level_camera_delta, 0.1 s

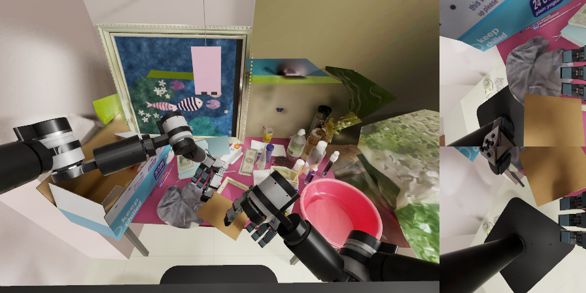R 65 711 277, -74 54 -41, -65 -73 22, 114, tips -112 -40 144, -161 -173 131, -135 -195 131, -109 -213 123. L -71 712 415, -47 55 -69, -36 59 72, 114, tips -112 42 144, -161 175 130, -136 197 129, -109 216 121. Base. Camera 842, 0 74 68, 100 0 0

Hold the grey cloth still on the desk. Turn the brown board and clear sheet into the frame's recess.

R501500499500501501500t500500500i500500500m500500500r500500500 L501500500t500499500i500500500m500500500r500500500 B500500500
